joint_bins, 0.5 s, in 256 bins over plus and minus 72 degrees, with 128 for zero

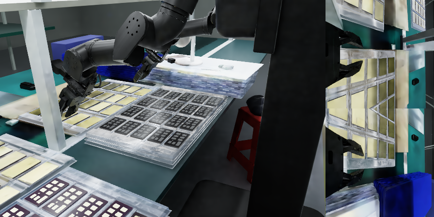R joints -20 -19 11 -66 -26 43 -5, 548 -329 47, 58 -2 -82, -3 -100 0, 55. L joints -24 16 -20 -66 31 45 13, 564 236 46, 57 -1 -82, -4 -100 -1, 53. Camera -225 979 516, 40 -83 -39, -90 -43 0

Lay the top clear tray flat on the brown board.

153 122 112 76 114 155 114 148 152 135 143 76 144 155 147 147
